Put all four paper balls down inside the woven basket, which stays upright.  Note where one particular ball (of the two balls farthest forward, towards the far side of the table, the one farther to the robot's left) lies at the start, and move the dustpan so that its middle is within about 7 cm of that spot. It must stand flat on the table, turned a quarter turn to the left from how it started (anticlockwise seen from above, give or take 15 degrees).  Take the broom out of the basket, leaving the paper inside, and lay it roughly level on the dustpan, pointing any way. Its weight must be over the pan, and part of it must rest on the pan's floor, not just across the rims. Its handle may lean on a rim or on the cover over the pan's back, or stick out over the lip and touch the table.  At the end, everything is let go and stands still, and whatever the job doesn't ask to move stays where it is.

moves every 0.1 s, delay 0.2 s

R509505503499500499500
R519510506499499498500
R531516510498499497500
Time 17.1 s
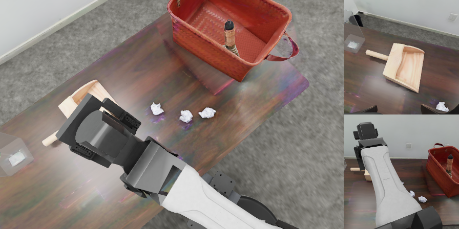C576 R458639274439567542554497584074

R539525509496498494500
R541533507495496492500
R529530501494495492500
R531532498493493492500
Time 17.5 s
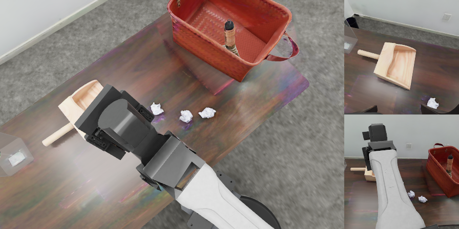C576 R466640280440566545558497582074

R534533498493493492500
R543538500492494491500
R536535495492494491500
R534534493491493492500
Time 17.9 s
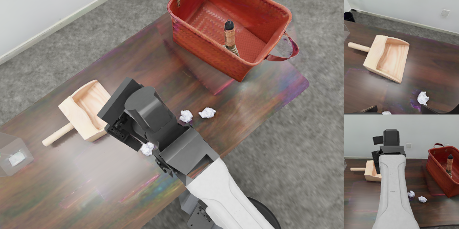C576 R475644285442569544557496582074

R536534493491493492500
R543537496490494492500
R535534492490494492500
R532535490489492493500
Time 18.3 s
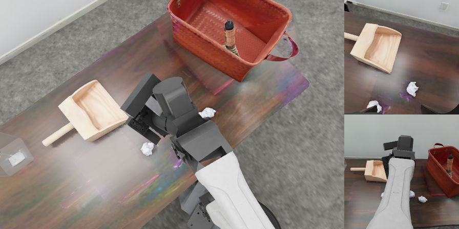C576 R486649289445572542556495582074

R533538491488492493500
R539543494487493492500
R532540491487494493500
R529539489487493494500
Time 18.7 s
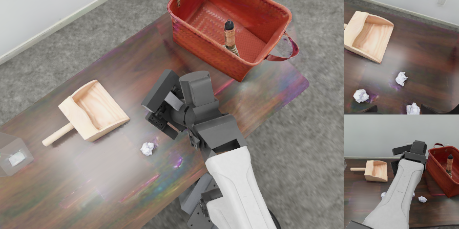C576 R497653292448574541555493583074

R531537490487493495500
R537540493487494494500
R529536491487494495500
R526532490488493496500
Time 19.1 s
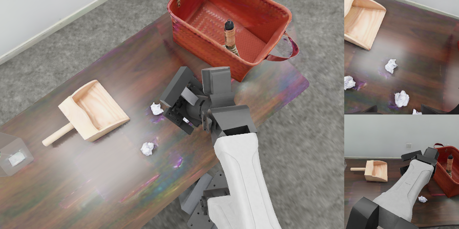C576 R508660296451579538554493584074

R524529491489494497500
R526527493490495498500
R522523493491495498500
R516519494492495499500
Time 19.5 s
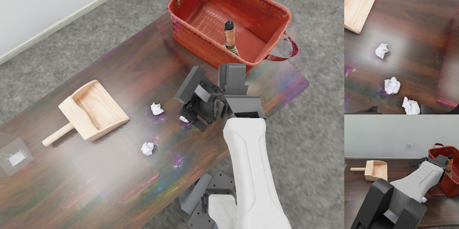C576 R518667297455583532552495585074

R509514493493496500500
R507512493493496500500
R507511492493497501500
R507512493493498501500
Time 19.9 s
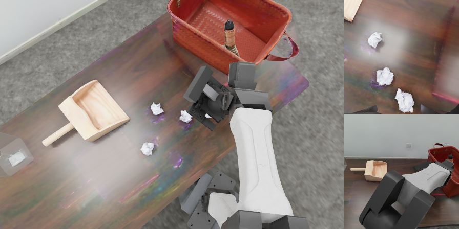C576 R524671299457585530550495586074

R507513492492498501500
R506513491492498501500
R507512492492498501500
R506512491493498501500
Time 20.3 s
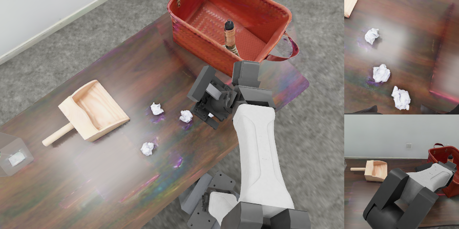C576 R527672300457586529549495587074

R503510490493498501500
R500509489493499501500
R499509489493499502500
R499509489493499502500
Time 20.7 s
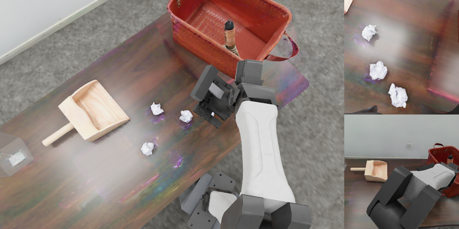C576 R529673300458586528549495587074

R499509489493499502500
R499508490493499502500
R499505493495500501500
R499502496
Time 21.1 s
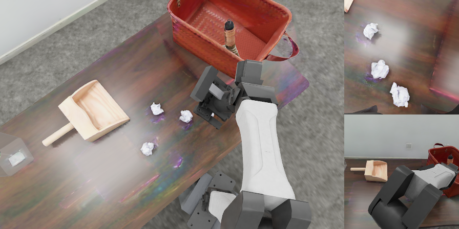C576 R529674299457587525548498588074

hold
hold
hold
hold
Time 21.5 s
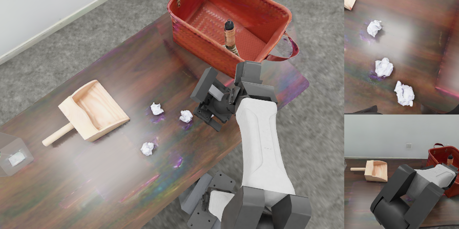C576 R529675297456587522548502588074

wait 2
R498508502
R497517504
R496525505
R495529505
R495528503
R495522505
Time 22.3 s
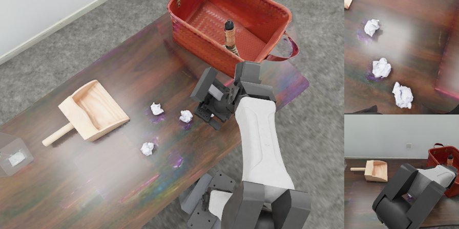C576 R529678298456587522548502588074

R495519505
R495518504
R495518502
R496518502
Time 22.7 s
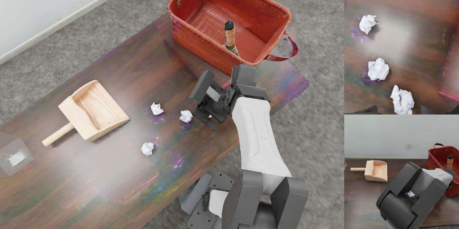C576 R528683299456587522548502588074

R496517502
R496516501
R496514500
R496511499
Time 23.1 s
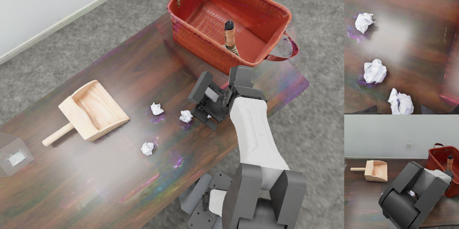C576 R527686300456587522548502588074

R497510498
R497509498
R497509497
R497509497
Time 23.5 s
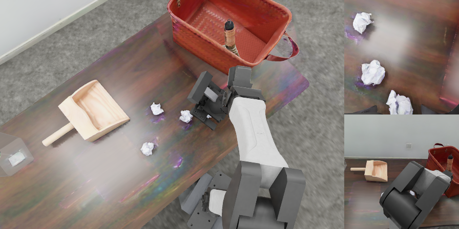C576 R527687300456587523548501588074

R497508497
R499505499
R501502501
R502501501
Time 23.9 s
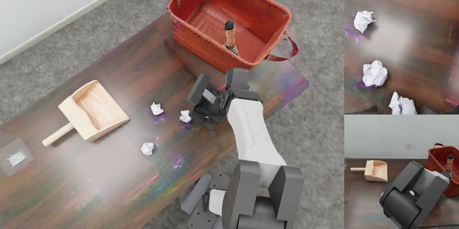C576 R526689299456587522548502588074

hold
hold
R501501498
R501501498
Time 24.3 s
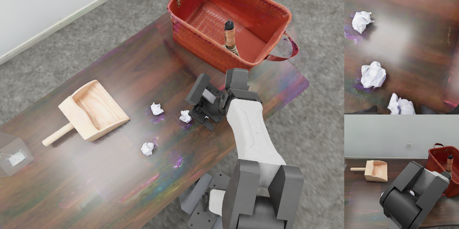C576 R526689300456587523549501587074

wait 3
R501500500500500500495
R500500500500500500495
R500499500500500500490
R500500500500500500490
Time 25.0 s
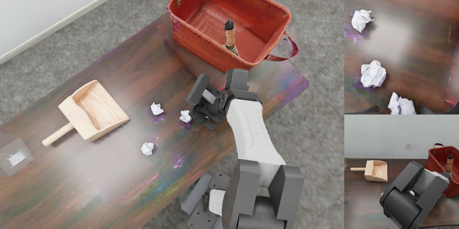C576 R526689300456587523549501587068

R500500500500500500490
R500499500500500500490
R500499500500500500490
R500500500500500500490
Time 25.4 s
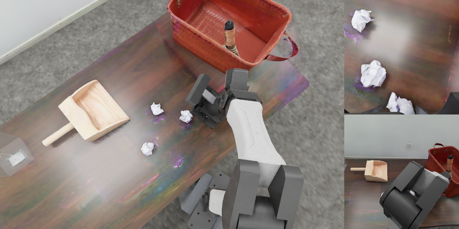C576 R526689300456587523549501587051

R500499500500500500490
R500500500500500500490
R500499500500500500490
R500500499500500500495
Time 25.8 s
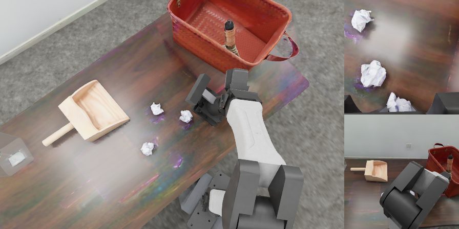C576 R526689300456587523549501587038

R500499500500500500495
R502489500500500500495
R505479500500500500505
R511458505502501501500
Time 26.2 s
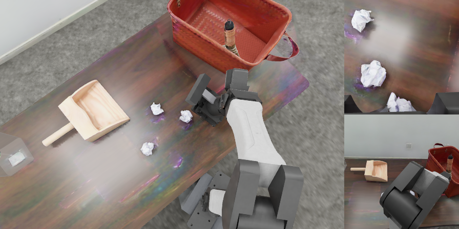C576 R526689300456587523549501587037

R517439512504502502500
R523425521507504503500
R523421522508504504500
R520424520506504506500
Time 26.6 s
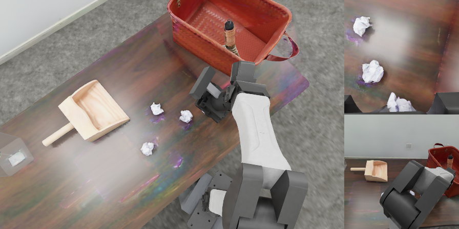C576 R530680303457587524551501586037

R518430518504503507500
R519440521503504509500
R521448524502504510500
R519461524501504510500
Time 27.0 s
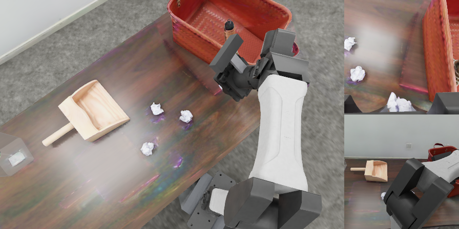C576 R540655315460583538558491581037

R517470524501504509500
R514477522501503509500
R508485513500502508500
R509491517501503508500
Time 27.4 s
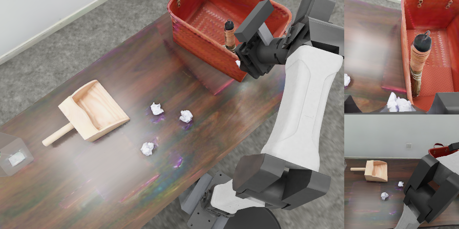C576 R549643326459579545563489577037

R511495522502504508500
R516496533504505508500
R513497526503504507500
R512500526503504506500
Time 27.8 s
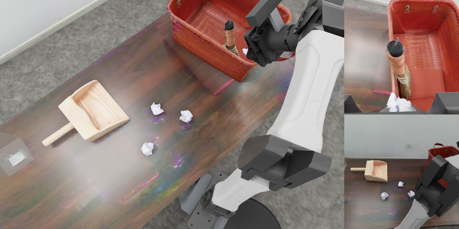C576 R553641334458577548566490575037

R510503529504504505500
R512506536505505505500
R510505530505504505500
R508508534507504504500
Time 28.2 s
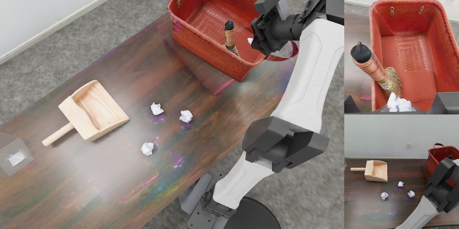C576 R558644343458576551569490572037

R507509537508504503500
R507511544509504502500
R506508538508503501500
R503512538508502500500
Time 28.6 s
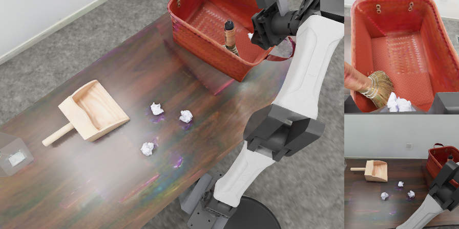C576 R561650351460574553573491568037

R498514538508502500500
R497518543509503498500
R499514536507503498500
R499521533506503498500
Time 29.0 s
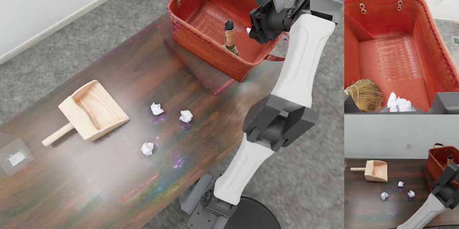C576 R561656360460572557575490565037

R498528530505504497500
R497533532505504497500
R497529526504504497500
R495528526505503497500
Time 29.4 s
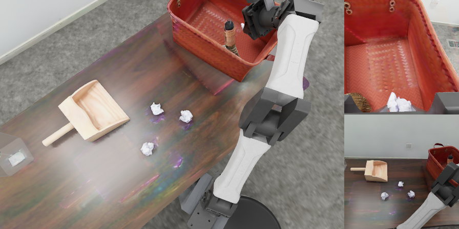C576 R559663368463571560576486563037

R496527523505504497500
R496526522505504497500
R497525520504503497500
R497522518504502498500
